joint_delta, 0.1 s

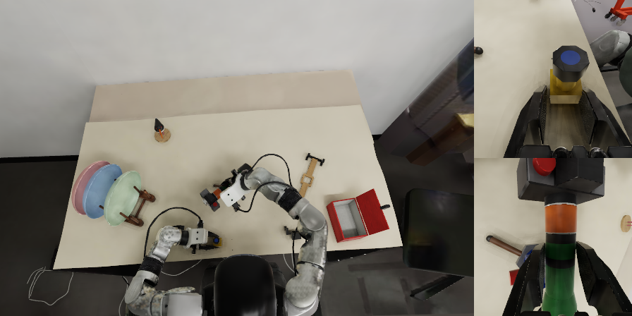R joints -84 -34 74 26 13 -8 50, 349 39 110, 15 60 -79, 66 53 53, 30. L joints -11 48 -24 4 -17 -11 -70, 188 79 12, -6 -86 -50, -100 6 1, 28. Camera 29 24 1023, 43 -3 -90, -3 -100 1

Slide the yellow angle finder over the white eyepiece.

R500500500500500500500470 L513547528404459577514472
